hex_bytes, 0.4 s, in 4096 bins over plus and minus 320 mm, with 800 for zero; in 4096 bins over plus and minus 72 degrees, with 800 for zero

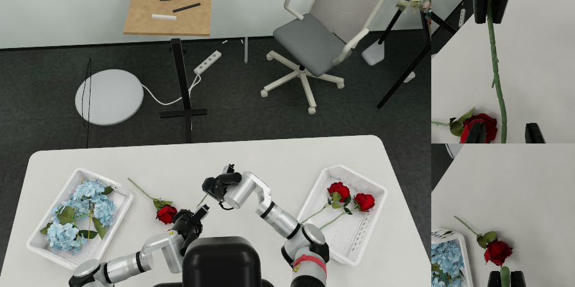R -23 1198 407, -46 85 27, 76 53 -38, 5. L -95 1217 302, 18 76 63, 72 33 -61, 35. Camera 1417, 0 89 46, 100 0 0

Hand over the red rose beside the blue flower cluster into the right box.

800800800800800800FFF7FF806773800800800985
